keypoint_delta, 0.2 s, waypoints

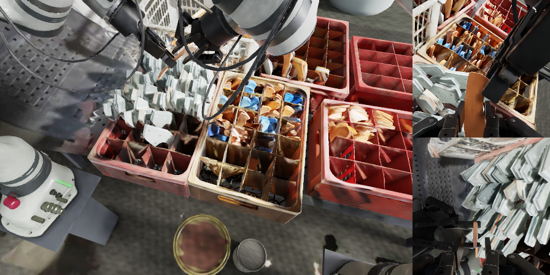R -63 386 492, -67 71 21, 68 70 -22, 32. L -95 413 501, 67 70 -22, 12 -40 -91, 30. Camera 718, 0 85 53, 100 0 0

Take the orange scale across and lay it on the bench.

R521481493503504502497498504 L495499502492517531498492476
